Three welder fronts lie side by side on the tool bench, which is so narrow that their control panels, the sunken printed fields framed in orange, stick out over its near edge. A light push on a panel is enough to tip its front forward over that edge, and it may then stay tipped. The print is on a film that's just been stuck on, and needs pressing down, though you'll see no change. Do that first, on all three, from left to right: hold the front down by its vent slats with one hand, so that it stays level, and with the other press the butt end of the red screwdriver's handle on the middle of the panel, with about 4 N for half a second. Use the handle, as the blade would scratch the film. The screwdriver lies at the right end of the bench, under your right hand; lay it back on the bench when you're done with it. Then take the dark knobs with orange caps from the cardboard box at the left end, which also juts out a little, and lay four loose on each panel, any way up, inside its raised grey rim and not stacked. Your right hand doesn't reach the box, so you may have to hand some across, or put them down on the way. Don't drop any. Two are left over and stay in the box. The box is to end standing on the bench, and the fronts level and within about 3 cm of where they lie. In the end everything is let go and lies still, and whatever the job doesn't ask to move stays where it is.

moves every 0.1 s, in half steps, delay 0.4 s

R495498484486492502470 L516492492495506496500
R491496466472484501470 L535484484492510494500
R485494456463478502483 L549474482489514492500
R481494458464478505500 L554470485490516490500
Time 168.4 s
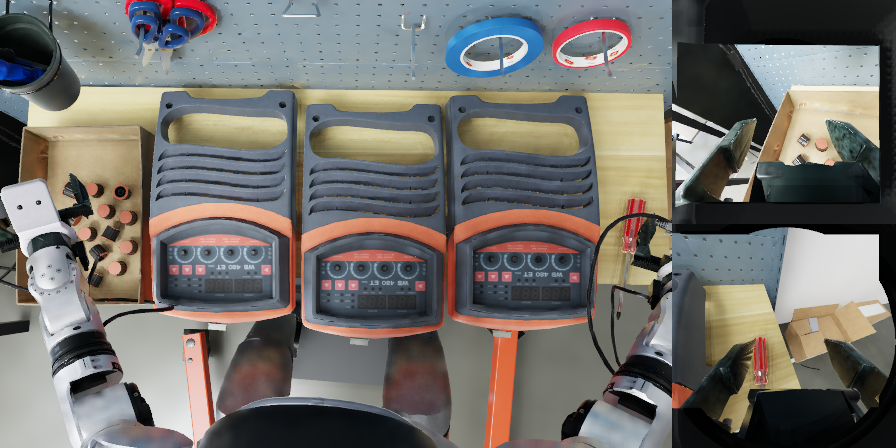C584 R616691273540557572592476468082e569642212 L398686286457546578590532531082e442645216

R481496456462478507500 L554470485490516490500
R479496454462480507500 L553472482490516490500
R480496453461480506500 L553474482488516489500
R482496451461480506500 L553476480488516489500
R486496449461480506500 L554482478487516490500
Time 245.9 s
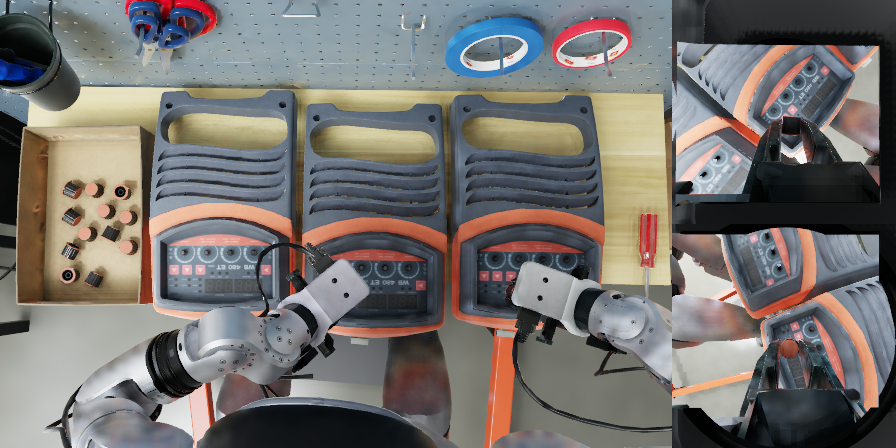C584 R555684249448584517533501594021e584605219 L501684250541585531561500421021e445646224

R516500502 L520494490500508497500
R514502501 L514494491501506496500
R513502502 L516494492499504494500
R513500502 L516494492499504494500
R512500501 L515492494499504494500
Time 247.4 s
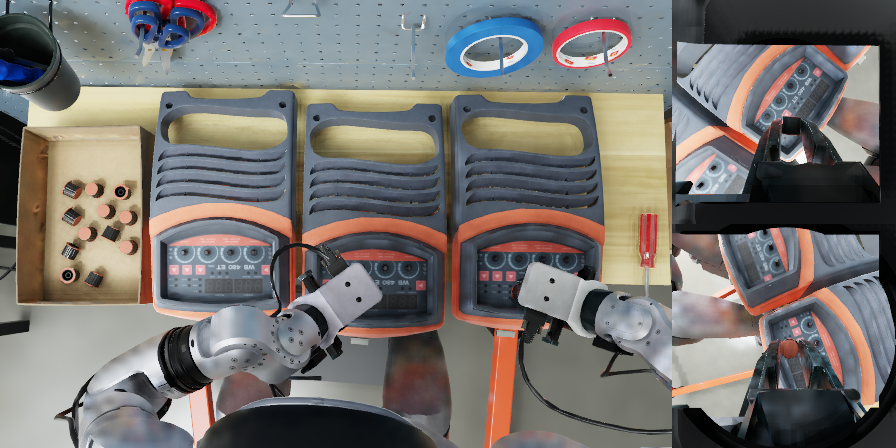C584 R557683249449584517533501594021e584605219 L504684250542585530557501418021e447647226

L515494494499504494500
L515494494499504494500
L515492494501504496500
L513494492
L513494492
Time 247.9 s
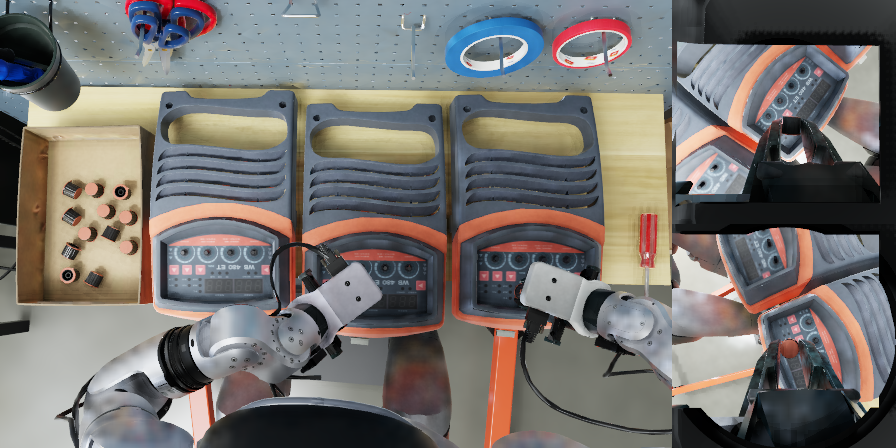C584 R558684249450585518534500594021e584605219 L504684250542586530557501418021e447647226

L514494491499504494500
L516492492499504494500
L515492494499504494500
L513494492
L515492494
L515492494
L515492494
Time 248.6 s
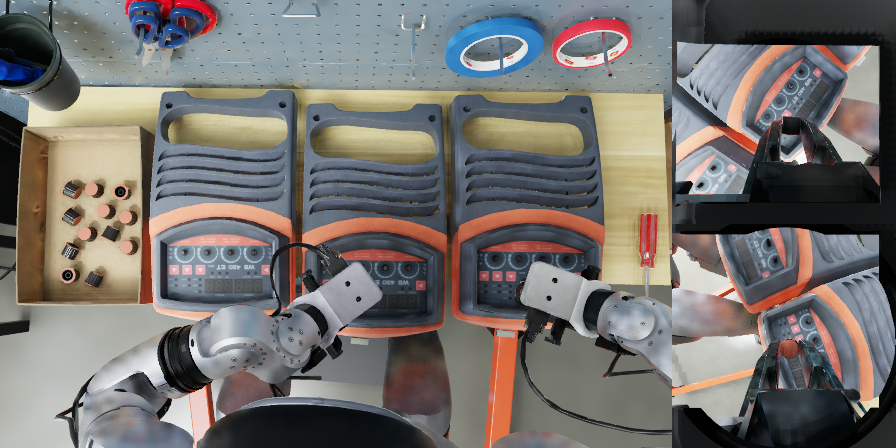C584 R558684249450585518534500594021e584605219 L504684250542585530557500418021e447647226

L514492495
R480518510 L538510499
R459536522 L562526504
R463532522 L559526502
R484526515 L535524496
R498524509 L522522494
R498524509 L521516496
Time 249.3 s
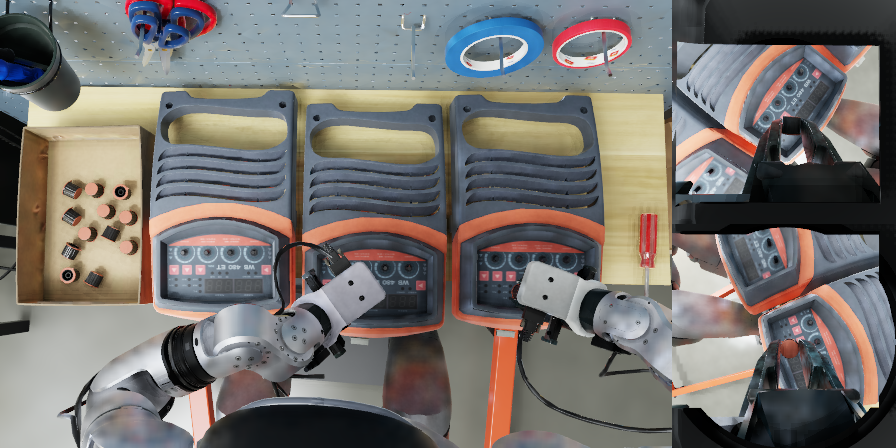C584 R555685249449585517535502594021e584606219 L506685250543585530557500418021e448647226

R502522507 L518512496
R502516504 L516506495501504496500
R500514503 L515504494
R499508502 L516500495501504496500
R497504500 L518496493501504496500
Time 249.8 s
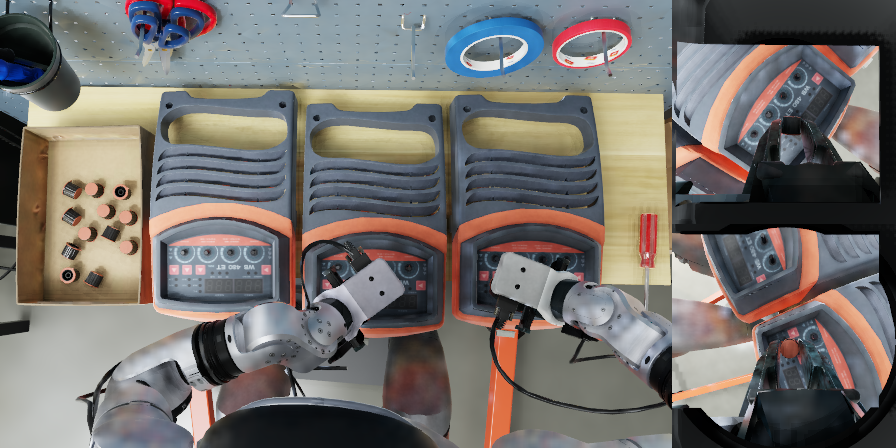C584 R552692251450585517535502594021e584614221 L511692251542586529557500418021e453648228

R499500502500498500514 L516492495501504496514
R499500502500498500511 L516492495501504496511
R499500502500498500505 L518492493501504496506
L516490495501504496500
L518490493501504496500
